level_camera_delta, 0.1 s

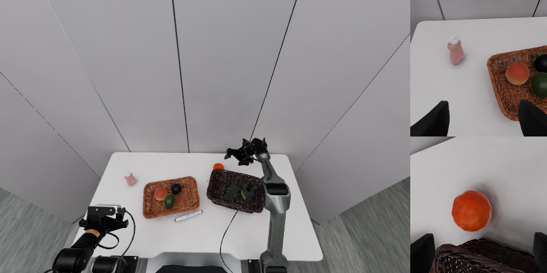R 166 857 570, -43 88 19, 88 46 -15, 89. L -355 719 238, 0 62 79, 100 2 -1, 65. Camera 1000, 0 75 66, 100 -1 0

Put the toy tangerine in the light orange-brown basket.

R484510503497500504501 L500500500500500500500
